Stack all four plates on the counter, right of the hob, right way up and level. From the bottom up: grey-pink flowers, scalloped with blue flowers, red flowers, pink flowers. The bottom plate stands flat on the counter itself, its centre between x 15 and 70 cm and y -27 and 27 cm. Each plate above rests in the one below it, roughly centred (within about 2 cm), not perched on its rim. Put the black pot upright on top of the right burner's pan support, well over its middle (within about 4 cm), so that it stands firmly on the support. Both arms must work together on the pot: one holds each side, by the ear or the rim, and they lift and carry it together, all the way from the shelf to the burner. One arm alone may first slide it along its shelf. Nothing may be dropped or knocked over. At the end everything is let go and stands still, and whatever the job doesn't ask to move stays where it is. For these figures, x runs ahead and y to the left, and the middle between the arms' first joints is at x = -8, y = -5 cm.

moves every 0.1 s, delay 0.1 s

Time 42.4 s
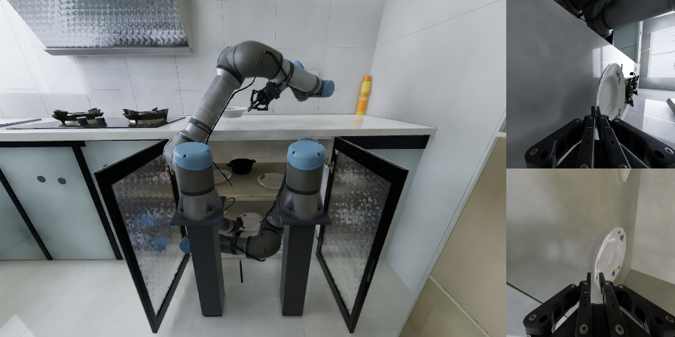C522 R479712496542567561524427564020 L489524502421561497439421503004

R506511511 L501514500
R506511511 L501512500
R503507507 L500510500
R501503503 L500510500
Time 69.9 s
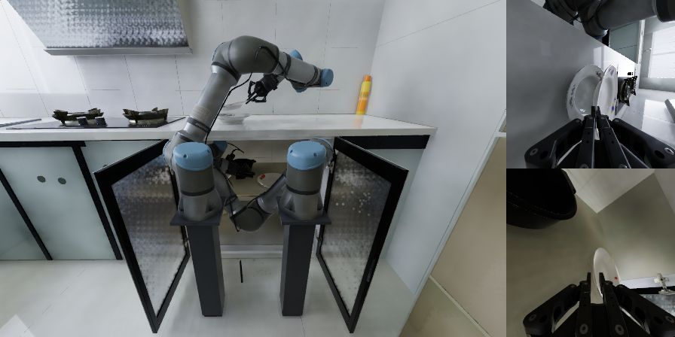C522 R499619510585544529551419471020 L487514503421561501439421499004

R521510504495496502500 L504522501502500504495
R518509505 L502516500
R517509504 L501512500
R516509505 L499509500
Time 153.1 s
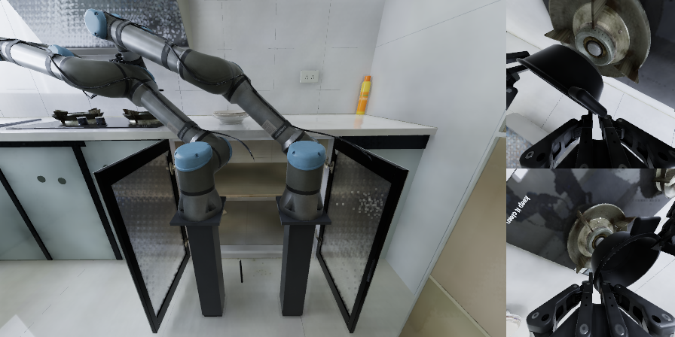C522 R358499516495581558429456555013 L322495527516539591413549495014

R497505499499499499490 L499510500
R497506500 L499509501
R498504500499500499490 L499508500499500499490
R498504500 L499506500
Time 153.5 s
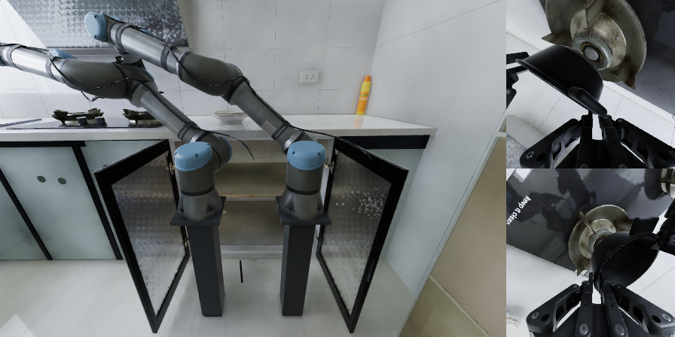C522 R358501516496582557428458555013 L322498527517539590414551494014

R498504499 L499507500
R498503500 L500504500
R498501500499500500490 L500503500499499500490
R499501500 L500503500
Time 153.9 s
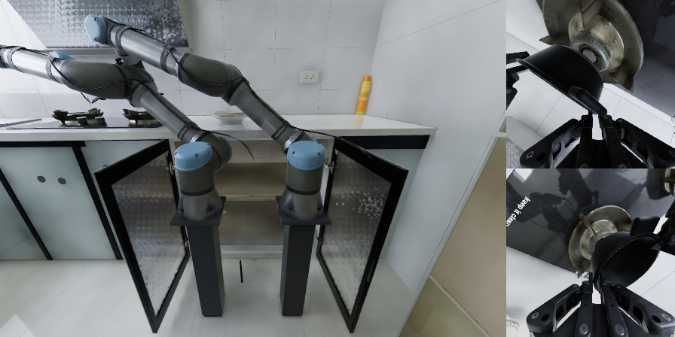C522 R358503516497582557428459556013 L321501527517540590415552493014

R499502500 L500504500
R499503500 L501502500500501500490
R499501500 L501502500
R499500500 L501501500500500499490
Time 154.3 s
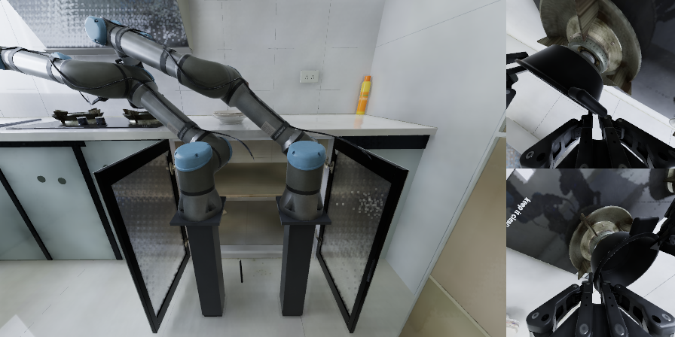C522 R357505516497583556428460556013 L321502527517541590415551493014

R498500500500500500490 L500501500
R498499500 L500500500
R499499500 L500500500
R499501500 L500501500
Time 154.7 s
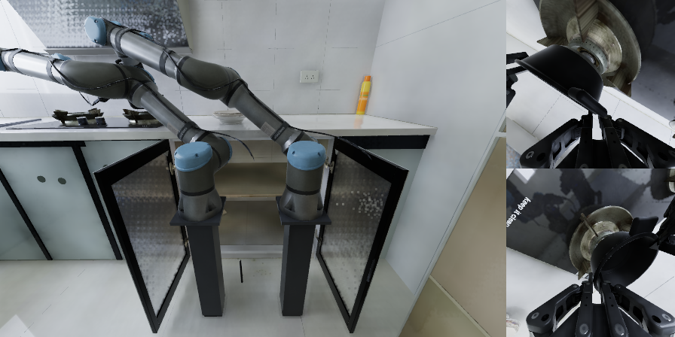C522 R357505516498583556427460556013 L321503527517541590415553492014

R499501500 L501501500499500500490
R499500500499500500490 L501501500
L501501500
R499500500 L500501501
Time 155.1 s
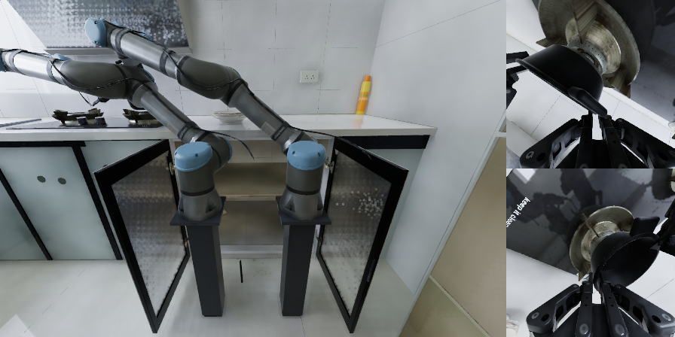C522 R357506516498584555427461556013 L321504527517541589415553492014

R499501500 L500502501
R499501500 L500502500
R499500499 L500502500
hold
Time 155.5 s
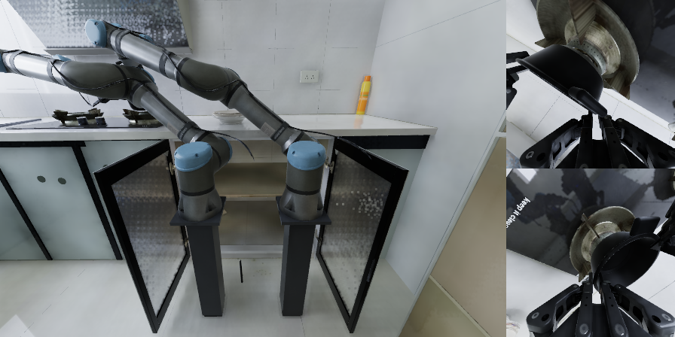C522 R357507516498584555427461557013 L321505527517542589415553492014

R499498499
R499497499
R499497499
R499497499
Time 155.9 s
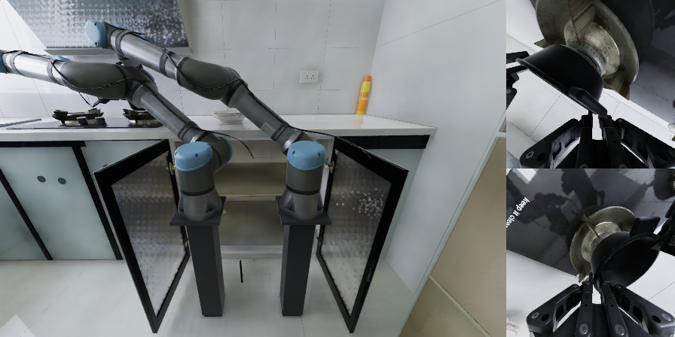C522 R357507516498584555427461556013 L321505527517541589415553492014

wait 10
R499501500 L500502499
R498503499 L500504499
R498504499 L500505499
R498503499 L500503499
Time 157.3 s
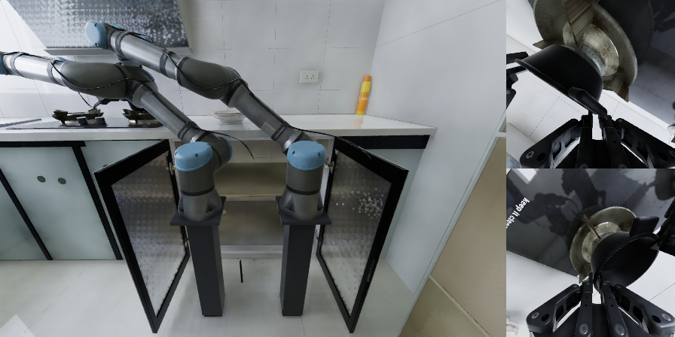C522 R357508516498584555427461557013 L321507527517541589415553492014

R498502499 L500503499
R499502499 L500503499
R499501499
R499501500 L500502500
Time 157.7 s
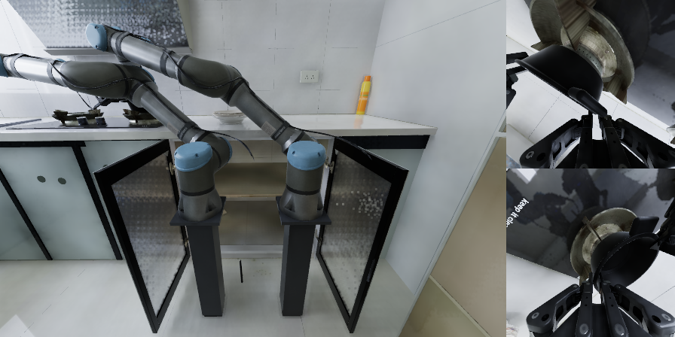C522 R357510516498583555427461556013 L321508527517541589415553492014

R499502500 L500502500
R499502500 L500503500
R499502500 L500503500
R499502500 L500503500
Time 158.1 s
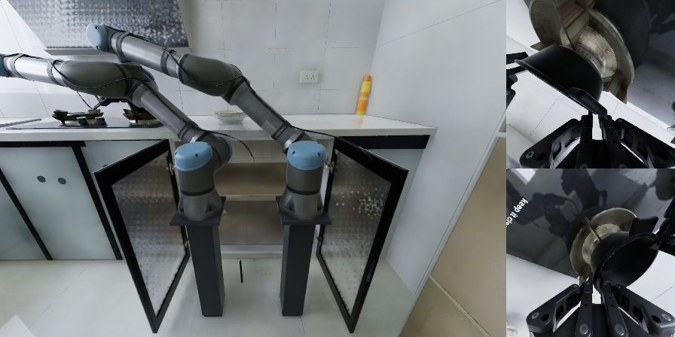C522 R357510516498583555427461556013 L321508527517541590415552492014

R499502499 L500503500
R499502499 L500503500
R499502500 L500503500
R499502500 L500503500
R499502500 L500503500
